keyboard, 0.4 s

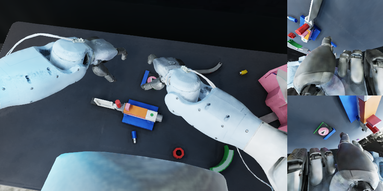R 23 722 326, -33 94 10, -29 0 -96, 81, tips -65 -46 200, -65 -141 201, -27 -76 98, -7 -80 92, 11 -87 83. L -97 700 345, 15 99 -5, 29 0 96, 73, tips -58 56 200, -59 141 200, -22 76 100, -3 78 94, 16 85 83. Camera 773, 0 94 33, 100 0 0

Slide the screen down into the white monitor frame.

R> a4 f20 w2 z2 L> z2
